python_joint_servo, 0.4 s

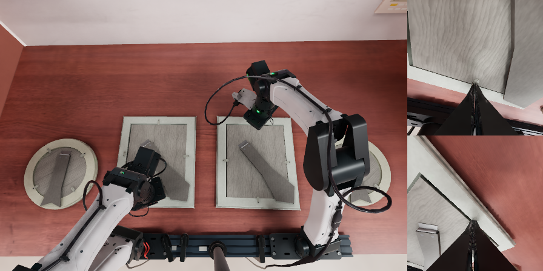R joints 16 123 93 -59 1 -32, 391 -137 34, -1 0 -100, 74 -67 0, 0. L joints -16 67 30 -54 0 -36, 141 207 34, -1 0 -100, 34 -94 0, 0. Camera 64 34 795, 34 1 -94, 0 -100 -2
right.servo_j([0.276, 2.149, 1.620, -1.037, 0.010, -0.551])
right.gripper.move(0.000)
left.servo_j([-0.282, 1.167, 0.525, -0.948, 0.002, -0.630])
left.gripper.move(0.000)

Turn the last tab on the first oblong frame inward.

right.servo_j([0.280, 2.087, 1.632, -1.062, 0.013, -0.590])
left.servo_j([-0.224, 1.011, 0.536, -0.950, 0.005, -0.768])
